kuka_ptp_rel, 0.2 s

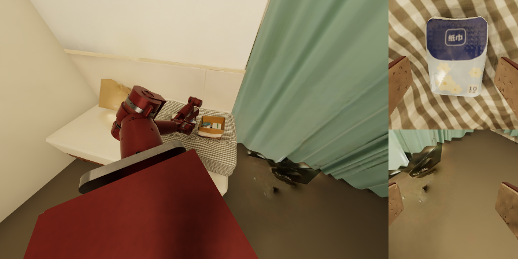R joints 118 -77 -87 -77 18 54 -10, 603 -392 155, 80 3 -60, 3 -100 0, 74. L joints 42 66 -115 -39 7 80 -73, 404 795 43, 14 15 -98, 95 27 17, 67. Base. Head 63 45. Camera 39 67 794, 32 60 -73, 89 -45 2

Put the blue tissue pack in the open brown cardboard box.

L: PTP_REL {A1 -0.36, A2 -0.25, A3 -0.06, A4 2.51, A5 0.14, A6 -2.10, A7 0.00}
L: GRIP(65.7)
